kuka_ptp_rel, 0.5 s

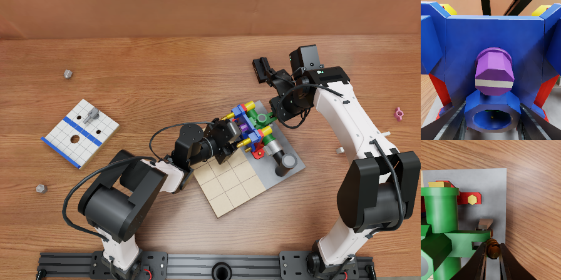R joints 8 108 87 -56 -10 -18, 401 -158 126, 20 20 -96, 48 -87 -9, 14. L joints -29 110 37 55 30 9, 342 -51 99, 46 -85 -27, -88 -47 0, 44. Camera 25 33 888, 36 0 -93, 0 -100 0

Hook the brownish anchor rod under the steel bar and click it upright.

R: PTP_REL {A1 -0.01, A2 0.01, A3 0.06, A4 -0.03, A5 0.24, A6 0.21}
R: GRIP(0.0)
L: PTP_REL {A1 0.00, A2 0.14, A3 0.00, A4 0.14, A5 0.00, A6 0.00}
L: GRIP(0.0)
